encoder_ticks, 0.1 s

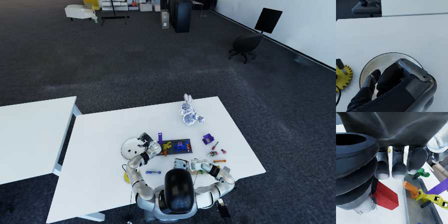R joints -35 -67 46 -29 -67 -36 5, 235 -52 42, 41 2 -91, 12 -99 3, 18, tips 7 -81 133, 6 -112 132, 13 -77 86, 27 -80 86, 39 -82 70. L joints -68 40 -80 14 86 20 -84, 378 225 117, -10 90 -41, 99 10 -2, 42, tips 6 66 136, 2 121 134, 10 78 85, 25 81 82, 38 84 71. Camera -129 50 1011, 66 -4 -75, -4 -100 2
1645,1291,2569,1714,1282,1642,2104,18,7,-81,133,6,-112,132,13,-77,86,27,-80,86,39,-82,70,1279,2503,1143,2207,3022,2278,1089,42,6,66,136,2,121,134,10,78,85,25,81,82,38,84,71

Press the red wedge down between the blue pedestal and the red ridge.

1644,1291,2569,1714,1285,1641,2107,0,7,-81,133,6,-112,132,13,-77,86,28,-80,86,39,-82,70,1279,2503,1143,2207,3022,2278,1089,45,6,67,136,2,120,134,10,78,85,25,81,82,38,84,71
